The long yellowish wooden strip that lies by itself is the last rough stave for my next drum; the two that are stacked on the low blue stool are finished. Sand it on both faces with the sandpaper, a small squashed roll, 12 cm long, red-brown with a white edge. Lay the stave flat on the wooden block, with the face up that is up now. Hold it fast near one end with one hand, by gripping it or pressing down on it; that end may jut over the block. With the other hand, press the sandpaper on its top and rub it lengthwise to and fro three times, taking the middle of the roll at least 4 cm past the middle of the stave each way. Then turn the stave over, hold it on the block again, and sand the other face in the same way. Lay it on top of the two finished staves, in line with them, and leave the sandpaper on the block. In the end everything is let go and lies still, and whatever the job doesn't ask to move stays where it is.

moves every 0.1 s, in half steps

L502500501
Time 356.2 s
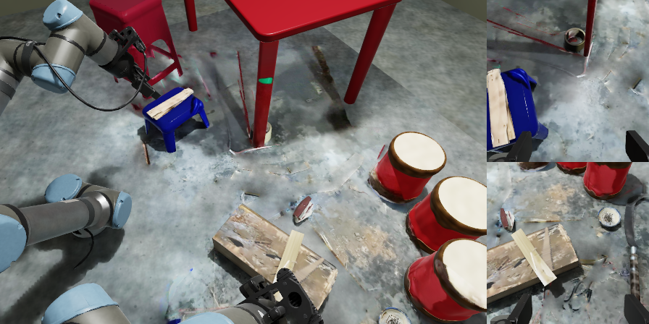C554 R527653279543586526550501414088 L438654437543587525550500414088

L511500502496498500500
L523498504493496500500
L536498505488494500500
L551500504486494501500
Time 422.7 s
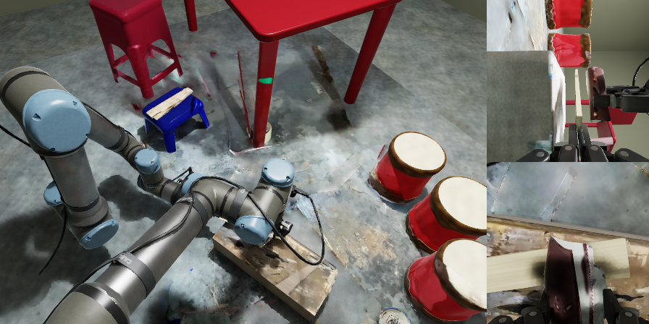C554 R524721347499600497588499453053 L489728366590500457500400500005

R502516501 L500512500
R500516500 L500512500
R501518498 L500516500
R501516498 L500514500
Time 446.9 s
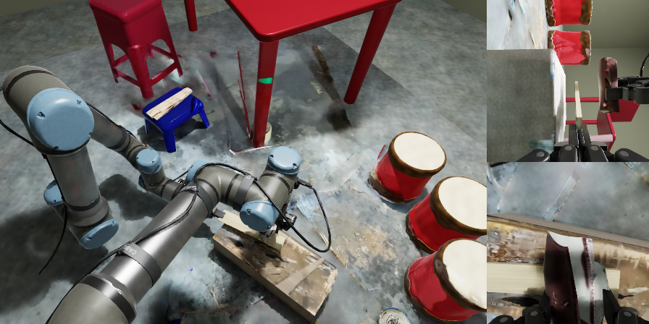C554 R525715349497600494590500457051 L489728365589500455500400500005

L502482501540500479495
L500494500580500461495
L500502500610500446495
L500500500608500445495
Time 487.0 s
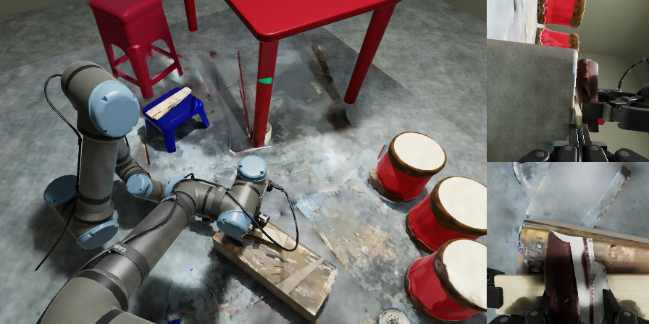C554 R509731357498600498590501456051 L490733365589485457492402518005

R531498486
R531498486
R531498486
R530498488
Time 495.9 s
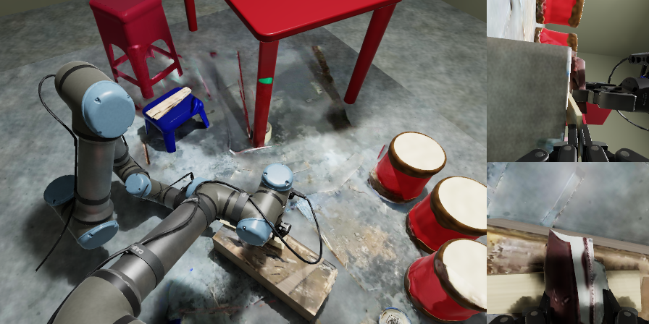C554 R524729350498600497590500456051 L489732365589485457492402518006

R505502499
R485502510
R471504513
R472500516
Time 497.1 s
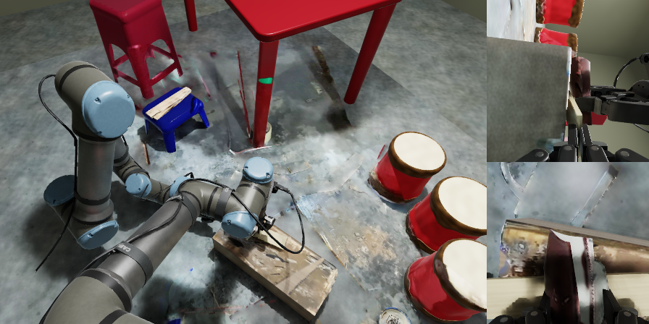C554 R512731356499600497590500456051 L489732365589485457492402518006

R473502514
R476502514
R477502512
R480500511
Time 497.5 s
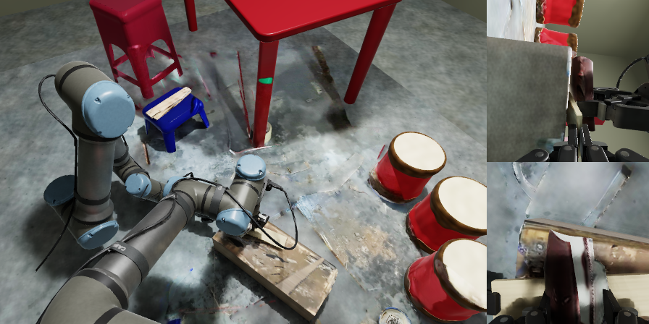C554 R508731358499600497590500456051 L489732365589485457492402518006

R480502511
R483502509
R484502507
R486502508
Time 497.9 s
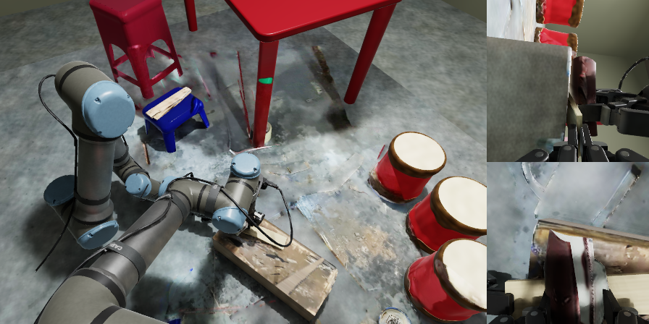C554 R504731360499600497590500456051 L489732365589485457492402518006

R486500508
R496500502
R504500498
R513500494
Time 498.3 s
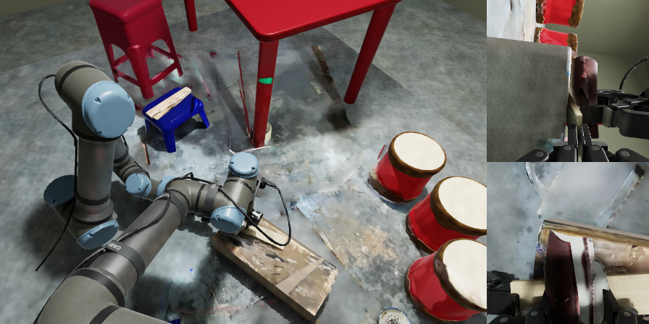C554 R504731360499600497590500456051 L489732365589485457492402518006

R516498493
R518498492
R519498491
R522498490
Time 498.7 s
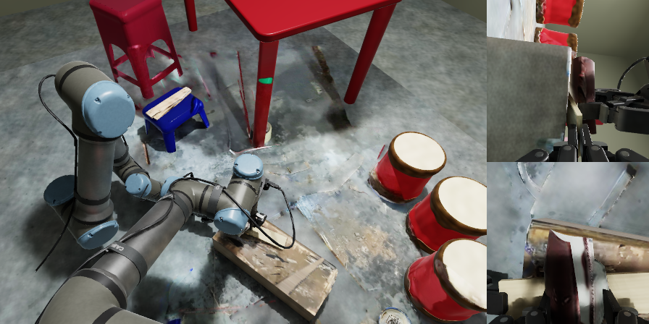C554 R507731358498600497590500456051 L489732365589485457492402518006

R522498490
R525496489
R528496488
R530496488
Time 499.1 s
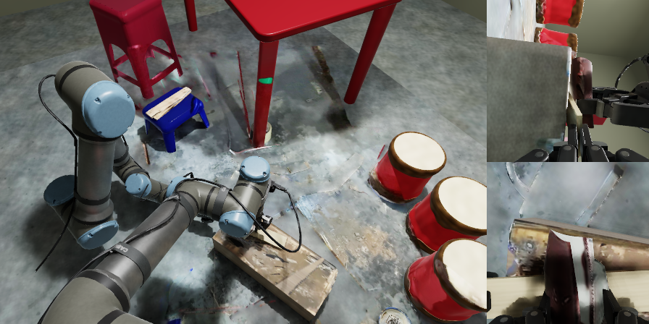C554 R511730356498600497590500456051 L489732365589485457492402518006

R530498488
R529498487
R528500488
R525498489
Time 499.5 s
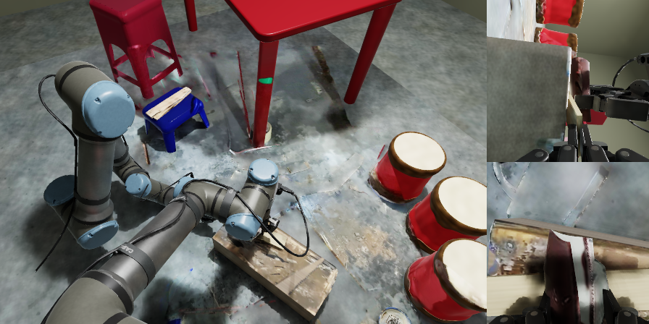C554 R516730354498600497590500456051 L489732365589485457492402518006

R523500493
R515500495
R514500496
R513500494
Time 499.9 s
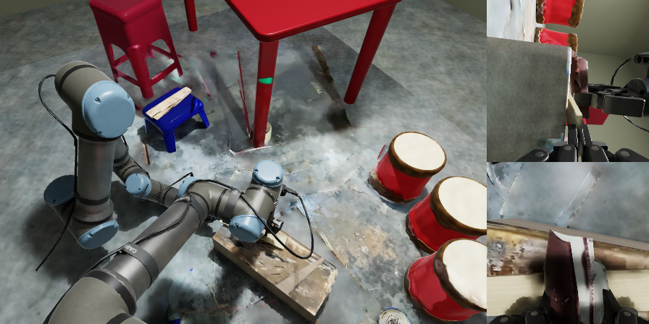C554 R518730353498600497590500456051 L489732365589485457492402518006

R517500491
R516500493
R515500495
R514500496
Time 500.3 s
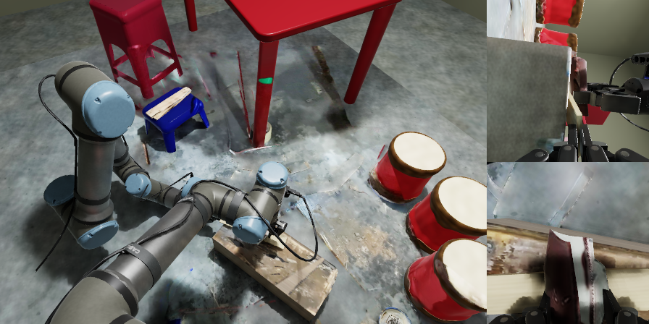C554 R521729351498600497590500456051 L489732365589485457492402518006

R512502495
R511502497
R509502496
R508500498
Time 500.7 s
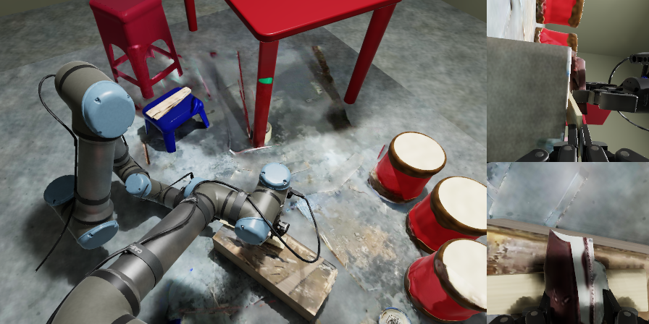C554 R523730351498600497590500456051 L489732365589485457492402518006

R508500498
R508500498
R508500498
R506500497
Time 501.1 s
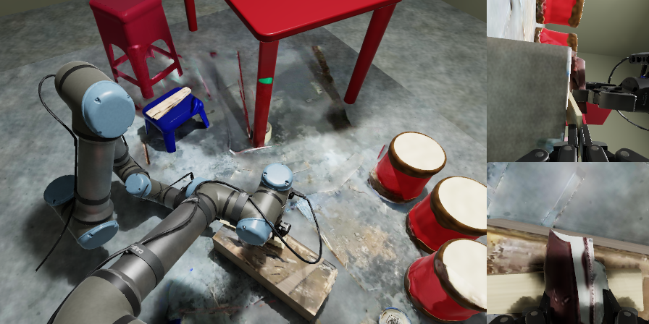C554 R524729350498600497590500456051 L489732365589485457492402518006

R506502497
R506502497
R508502498
R507502500
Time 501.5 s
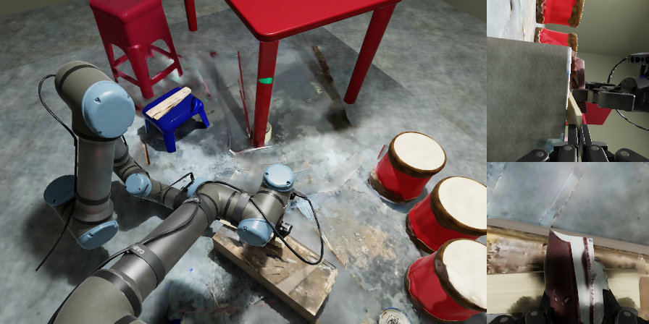C554 R525729350498600497590500456051 L489732365589485457492402518006

R507500500
R506500497
R506500497
R505502499
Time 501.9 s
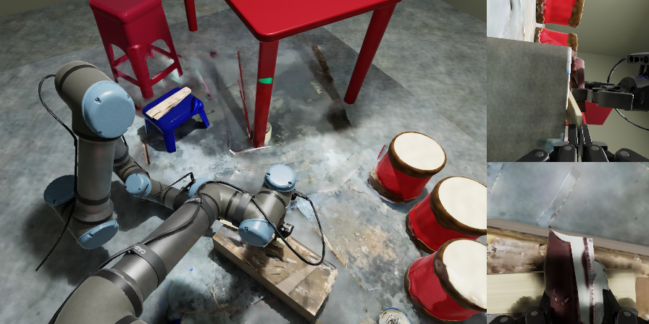C554 R525729349498600497590500456051 L489732365589485457492402518006

R504500500
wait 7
L500502500
L500504500
L500506500
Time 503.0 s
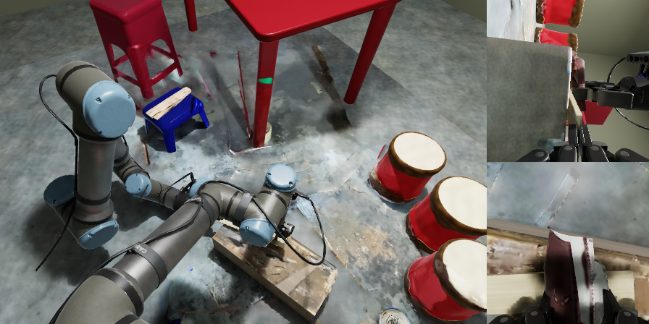C554 R526729349499600497590500456051 L489732365589485457492402518006

L501506503
L501506503
L501506503
L500504500
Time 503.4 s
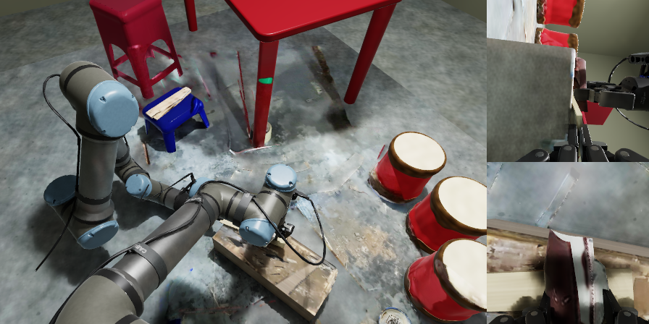C554 R526729349499600497590500456051 L489733365589485457492402518006

L502504501
hold
L502504501
hold
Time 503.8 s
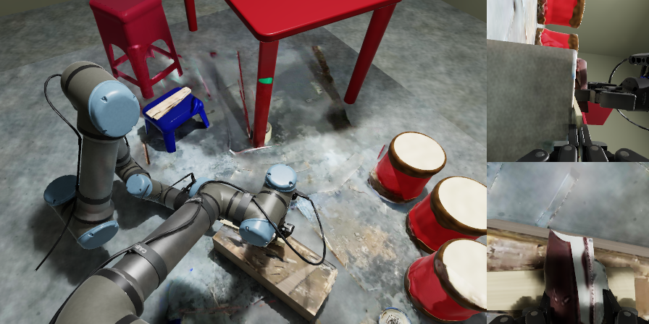C554 R526729349499600497590500456051 L490733366589485457492402518006

hold
L500502500
hold
hold
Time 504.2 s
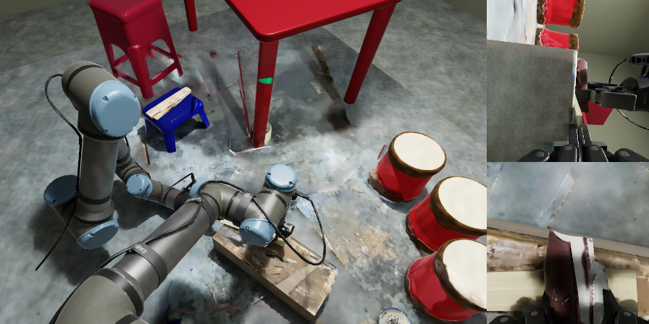C554 R526729349499600497590500456051 L490733366589485457492402518005

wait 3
L500504500
hold
L500504500
hold
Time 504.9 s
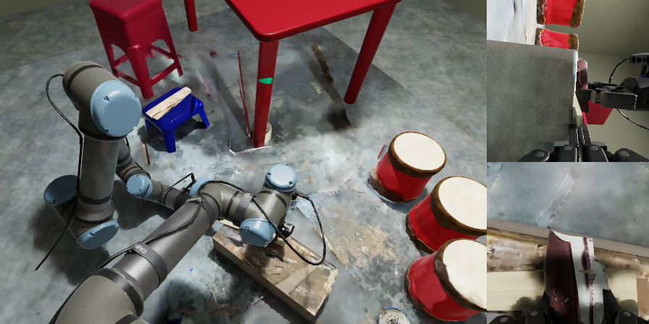C554 R526729349499600497590500456051 L490734366589485457491402517006

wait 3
R490502506
R480502511
R469502517500498500490
R469502517
R470500520500496500490
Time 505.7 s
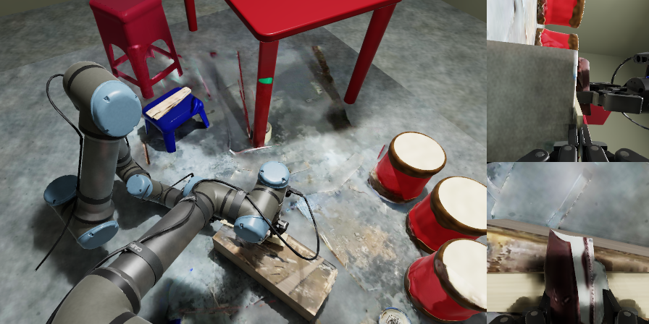C554 R521730352499600497590500457051 L490734366589485457491402517006

R474500517
R473500514
R471502513
R467502513
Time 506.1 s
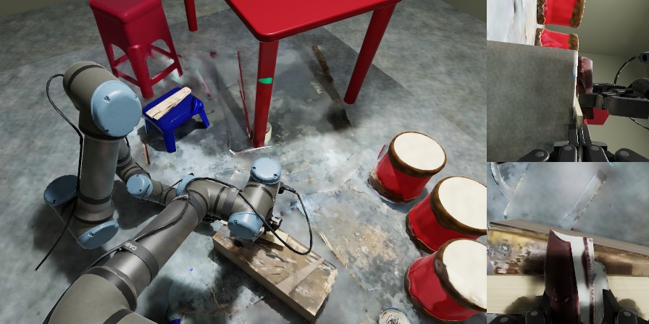C554 R517730355499600497591500458051 L490734366589485457491402517006

R467502513
R469502514
R469502514
R470502512
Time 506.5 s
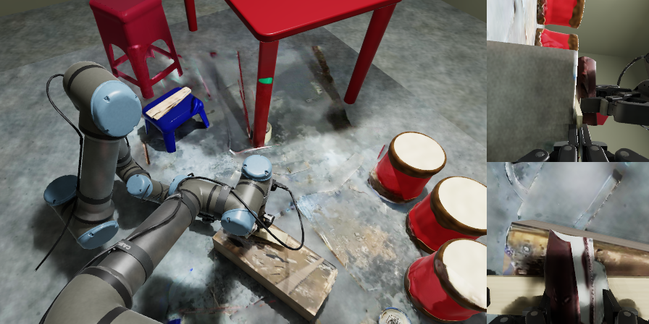C554 R511731357499600497591500458051 L490734366589485457491402517006

R471502511
R473502510
R476502509
R478502510
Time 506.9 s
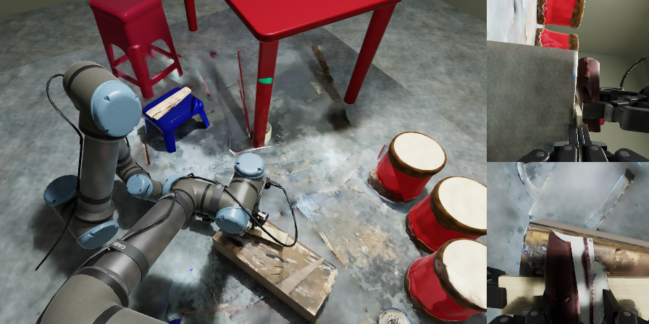C554 R507731359499600497591500458051 L490734366589485457491402517005

R479502508
R480502507
R500500500
R500500500
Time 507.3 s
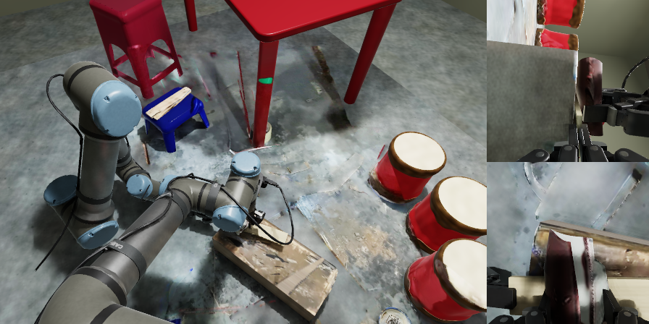C554 R506731360499600497591500458051 L490734366589485457491402517005

R510498494
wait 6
R492502502
R485504505
R482504508
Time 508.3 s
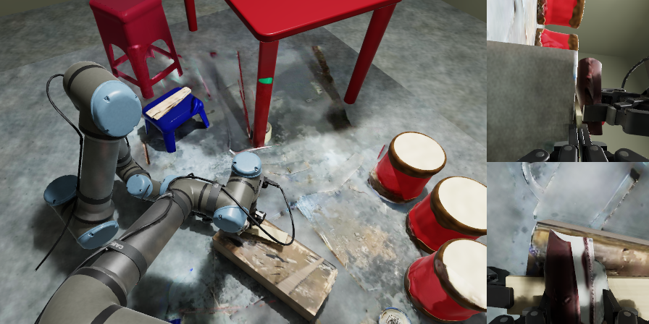C554 R506731360499600497591500458051 L490734366589485457491402517005

R482504508
R491502504
R500502500
R509500496
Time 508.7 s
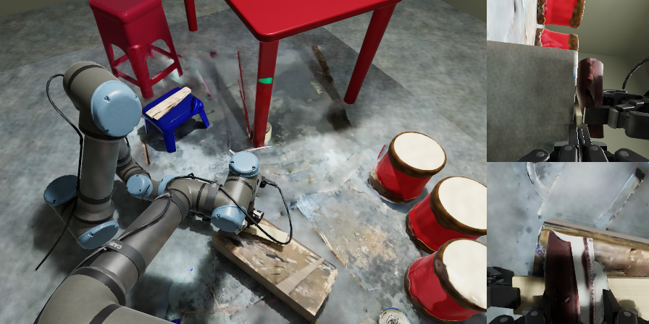C554 R504731360499600497591500458051 L490734366589485457491402517005

R513500494
R518500492
R518500492
R524498491
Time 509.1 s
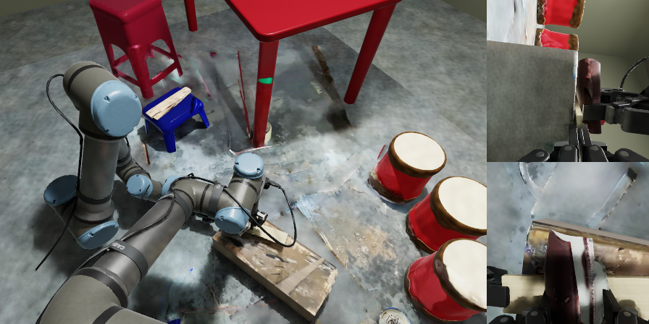C554 R507731359499600497591500458051 L490734366589485457491402517005

R524500491
R527500490
R527500490
R530498488
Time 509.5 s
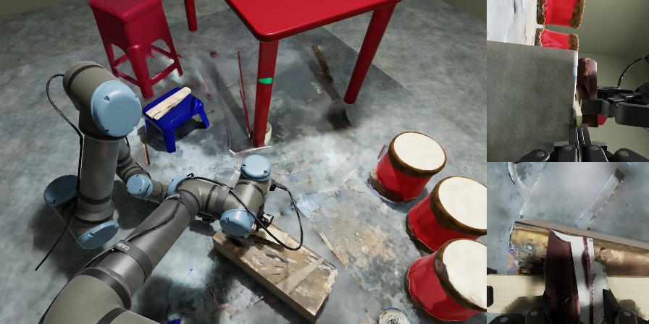C554 R512730357499600497591500458051 L490733366589485457491402517005

R530498488
R530498488 L498506499
R529498489 L498506499
R529498489 L498506499
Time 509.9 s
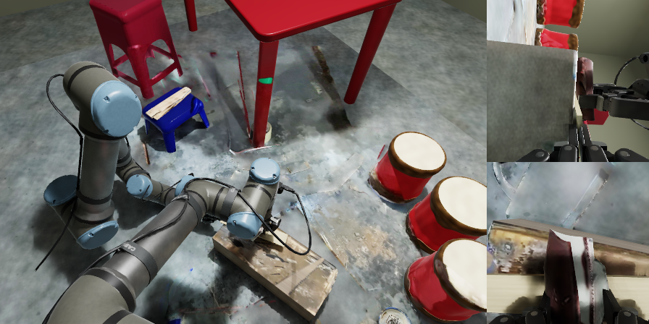C554 R517730354499600497591500458051 L490734366589484457491402517005

R520500493 L498502499
R520500493 L498502499
R524500491
R530498488
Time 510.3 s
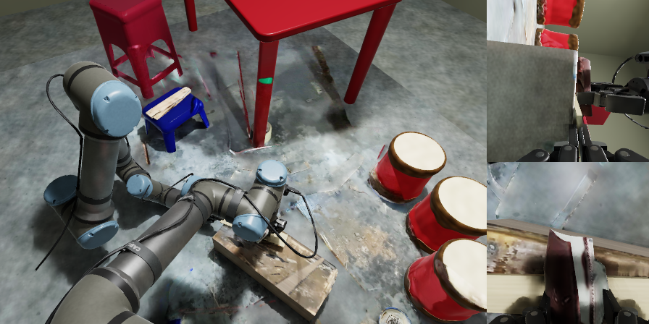C554 R521730353499600497591500458051 L490734366589484457491402517005

R530500488
R530500488
R527500490
R504500500
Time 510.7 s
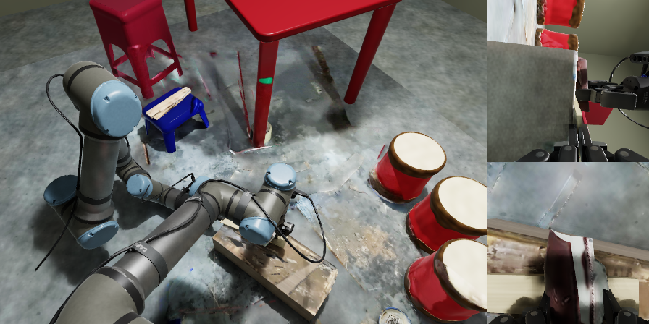C554 R526729350499600497591500458051 L490734366589484457491402517005

R484502512
R469504517
R469502517
R469500517
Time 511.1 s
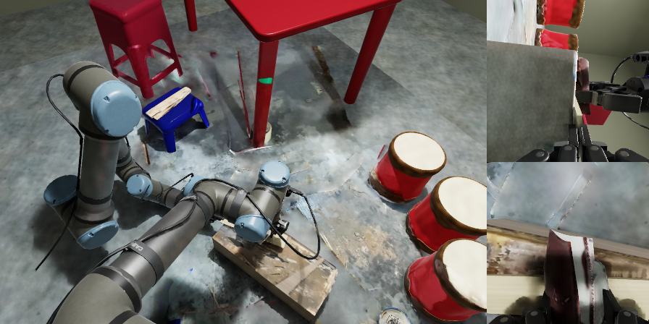C554 R522730352499600497591500458051 L490734366589484457491402517006

R473500514
R470500515
R470502515
R468502516
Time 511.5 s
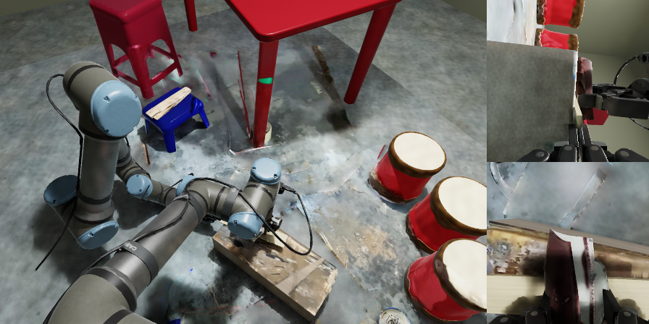C554 R517730354499600497591500458051 L490734366589484457491402517006

R469502517
R469502517
R469502517
R470502515
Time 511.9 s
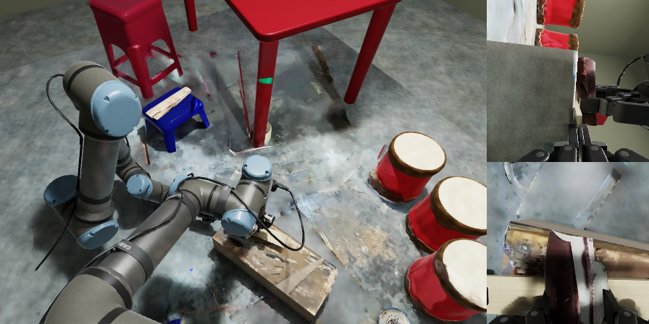C554 R512731357499600497591500458051 L490734366589484457491402517006

R471502513
R474504513
R477504512
R477502512
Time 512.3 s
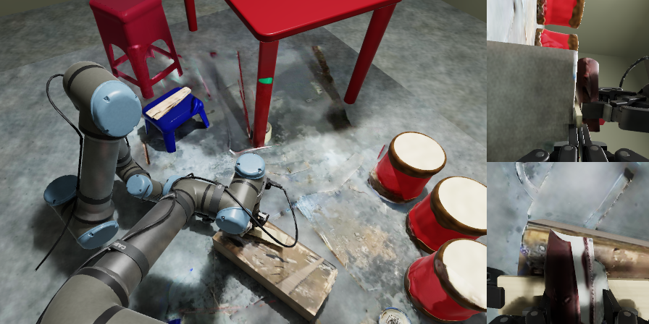C554 R508731359499600497591500458051 L490734366589484457491402517006

R480502511
R481502509
R483502509
R483504509
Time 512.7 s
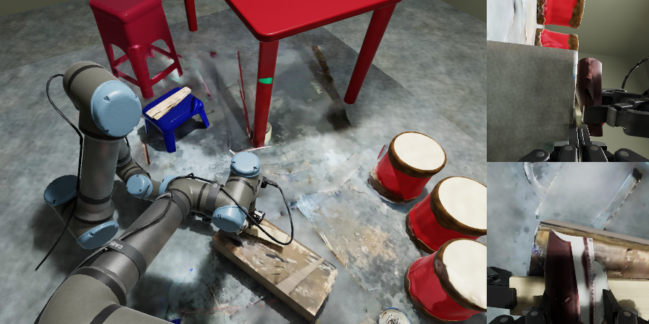C554 R505731360499600497591500458051 L490734366589484457491402517005

R492502502
R501500498
R507500495
R513500494
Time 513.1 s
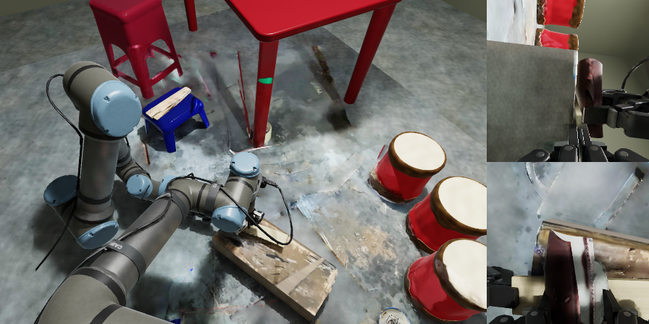C554 R505731360499600497591500458051 L490734366589484457491402517005

R518498492
R521498492
R524498491
R524498491
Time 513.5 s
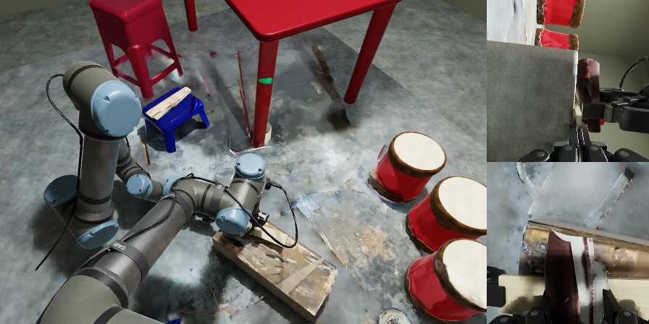C554 R508731358499600497591500458051 L490734366589484457491402517005

R527498490
R527498490
R529500489
R529500489
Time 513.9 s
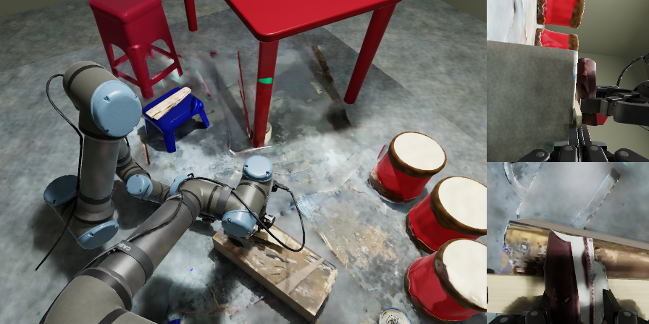C554 R513730356499600497591500458051 L490734366589484457491402517005

R529500489
R527498490
R524498491
R521498492
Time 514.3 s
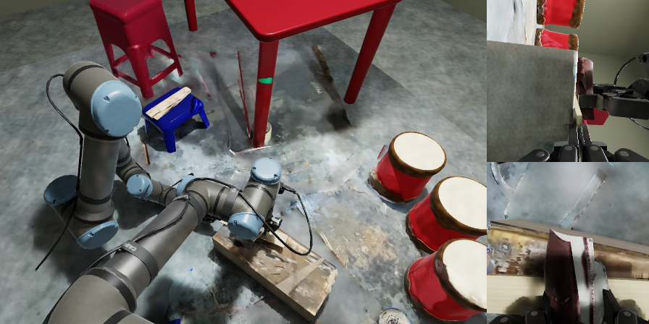C554 R517730354499600497591500458051 L490734366589484457491402517005

R514500496
R514500496
R514502496
R517500494
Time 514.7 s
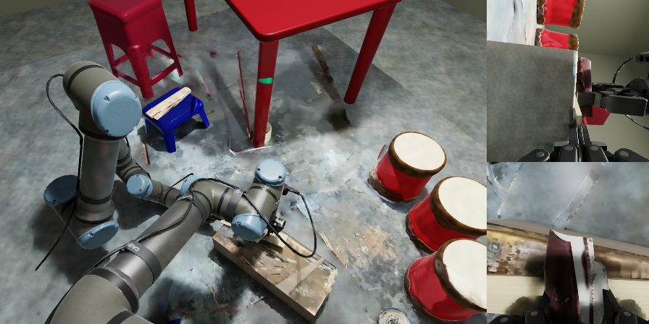C554 R520730353499600497591500458051 L490734366589484457491402517005

R514500496
R514500496
R511502497
R511502497
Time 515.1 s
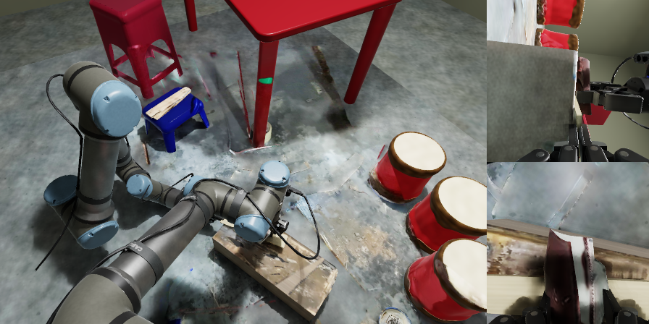C554 R522730352499600497591500458051 L490734366589484457491402517005

R510500499
R510500499
R508500498
R508502498
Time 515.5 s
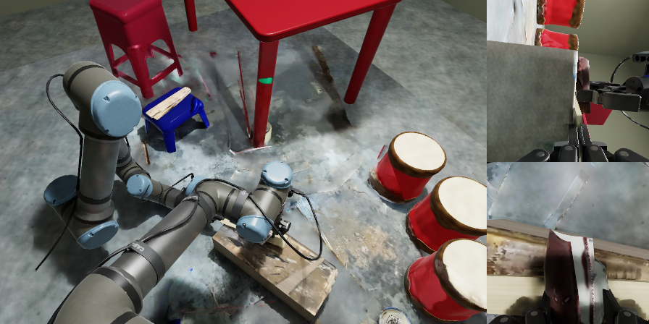C554 R524729351499600497591500458051 L490734366589484457491402517005

R508502498
R507500500
R505500499
R505500499
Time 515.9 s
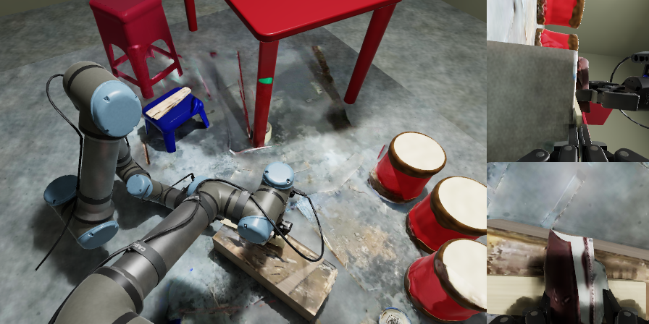C554 R525729351499600497591500458051 L490734366589484457491402517005

R507502500
R507502500
R507500500
R505500499
